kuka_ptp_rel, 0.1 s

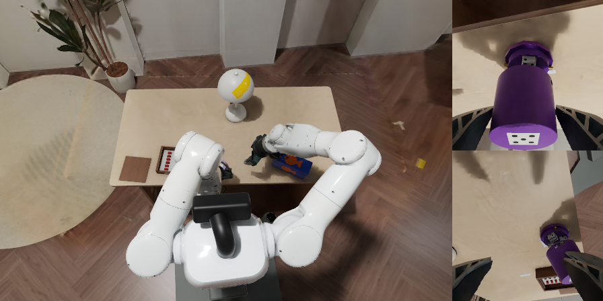R joints 35 -50 -68 -104 -89 -11 -19, 437 -137 145, 23 45 -86, -89 45 0, 83. L joints -34 -119 74 -119 -22 41 7, 405 -4 94, 66 -21 -72, 25 97 -5, 63. Camera -133 0 1251, 47 -3 -88, -6 -100 0

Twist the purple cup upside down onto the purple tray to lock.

R: GRIP(83.8)
L: PTP_REL {A1 0.77, A2 0.86, A3 -0.01, A4 0.35, A5 2.55, A6 0.14, A7 -1.70}
L: GRIP(51.0)
